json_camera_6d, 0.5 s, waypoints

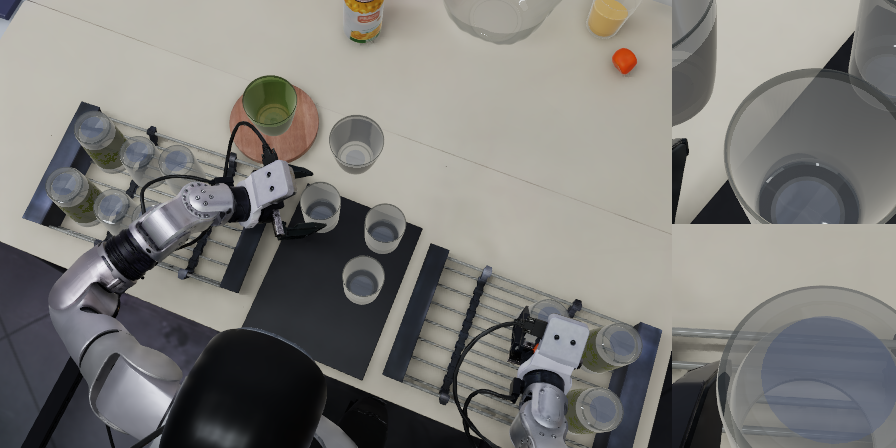R 285 129 922, 26 -62 74, 95 29 -9, 53. L -34 -35 985, 86 -6 50, 23 93 -29, 77. Camera 1020, 0 -30 -95
{"right": {"position": [0.285, 0.129, 0.922], "rotation": [0.155, -0.727, -0.669, 0.952, 0.290, -0.094], "gripper": 0.053}, "left": {"position": [-0.034, -0.035, 0.985], "rotation": [0.446, -0.367, -0.816, 0.233, 0.928, -0.290], "gripper": 0.077}}

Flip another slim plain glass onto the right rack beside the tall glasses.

{"right": {"position": [0.293, 0.141, 0.949], "rotation": [0.152, -0.729, -0.668, 0.954, 0.286, -0.094], "gripper": 0.013}, "left": {"position": [-0.020, -0.030, 1.010], "rotation": [0.452, -0.361, -0.816, 0.226, 0.931, -0.286], "gripper": 0.077}}
